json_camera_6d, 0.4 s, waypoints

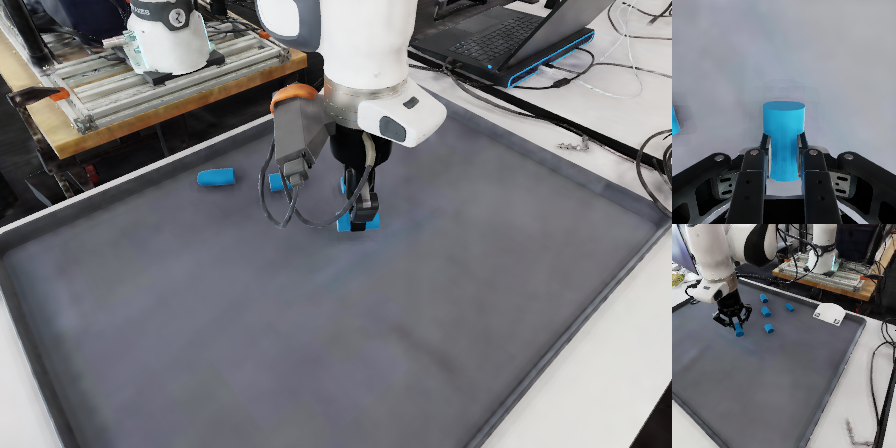R 28 -8 608, -1 70 71, 11 71 -70, 21. Camera 478, 1 -70 -71
{"arm": {"position": [0.028, -0.008, 0.608], "rotation": [0.994, -0.069, 0.084, 0.108, 0.706, -0.699], "gripper": 0.021}}

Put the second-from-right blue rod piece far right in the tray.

{"arm": {"position": [-0.061, -0.023, 0.603], "rotation": [0.994, -0.076, 0.083, 0.112, 0.712, -0.694], "gripper": 0.000}}
